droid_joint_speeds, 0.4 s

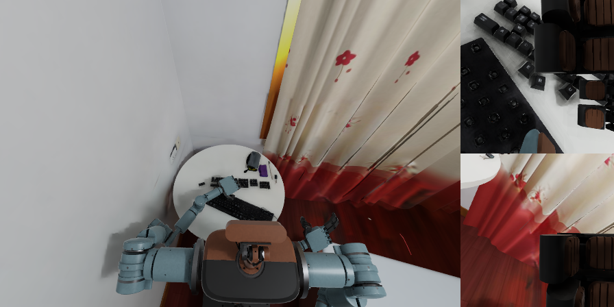R joints 88 -93 32 68 -98 -131 -38, 276 -411 142, 78 1 -62, -4 100 -2, 145, tips -79 -43 124, -125 -204 92, -101 -217 86, -14 -82 62, 6 -92 53. L joints -114 -87 -56 62 -95 -23 -75, 493 58 41, 11 27 -96, 85 -52 -5, 42, tips -73 77 106, -77 126 112, -55 140 112, -12 82 61, 8 92 54. Camera -103 67 1176, 64 1 -77, 3 -100 1

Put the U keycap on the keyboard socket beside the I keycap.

[0.00, 0.00, 0.00, 0.00, 0.00, 0.00, 0.00, 0.01, 0.000, 0.000, 0.000, 0.000, 0.000, 0.000, 0.000, 0.000, 0.000, 0.000, 0.000, 0.000, 0.000, 0.000, 0.000, -0.23, -0.18, -0.24, -0.59, -0.20, -0.25, 0.45, 0.70, 0.000, 0.000, 0.000, 0.000, 0.000, 0.000, 0.000, 0.000, 0.000, 0.000, 0.000, 0.000, 0.000, 0.000, 0.000]
